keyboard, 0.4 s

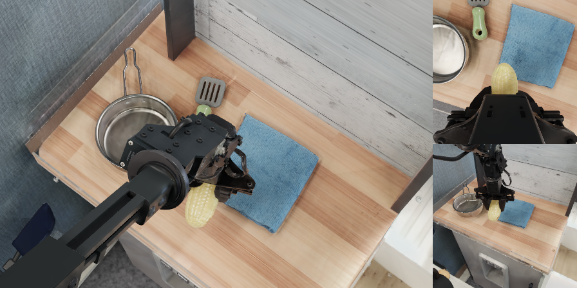R -10 693 243, 3 100 9, 96 0 -29, 30. Camera 766, 0 92 39, 100 0 0

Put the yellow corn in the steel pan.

> a44 w40 i3 e5 l1 x30
